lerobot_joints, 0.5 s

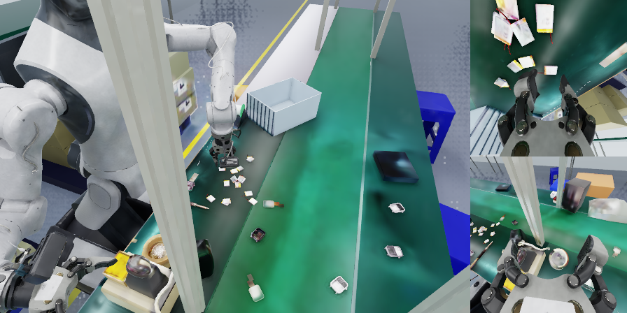R joints -95 -71 148 -119 -14 -47 73, 357 -440 290, 89 37 -27, 38 -92 -2, 121. L joints 8 -40 19 -113 20 8 -63, 295 198 34, 0 0 -100, -87 -50 0, 41. Camera 639 -533 803, -27 69 -67, 93 37 0
{"right_j1.pos": -95.4, "right_j2.pos": -70.5, "right_j3.pos": 147.7, "right_j4.pos": -118.7, "right_j5.pos": -14.3, "right_j6.pos": -46.7, "right_j7.pos": 72.8, "right_grip.pos": 100, "left_j1.pos": 7.8, "left_j2.pos": -39.7, "left_j3.pos": 19.3, "left_j4.pos": -113.3, "left_j5.pos": 20.1, "left_j6.pos": 8.1, "left_j7.pos": -63.4, "left_grip.pos": 34}

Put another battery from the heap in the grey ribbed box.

{"right_j1.pos": -95.4, "right_j2.pos": -70.5, "right_j3.pos": 147.7, "right_j4.pos": -118.7, "right_j5.pos": -14.3, "right_j6.pos": -46.7, "right_j7.pos": 72.8, "right_grip.pos": 100, "left_j1.pos": 8.6, "left_j2.pos": -40.9, "left_j3.pos": 20.1, "left_j4.pos": -112.3, "left_j5.pos": 21.5, "left_j6.pos": 7.1, "left_j7.pos": -62.4, "left_grip.pos": 35}
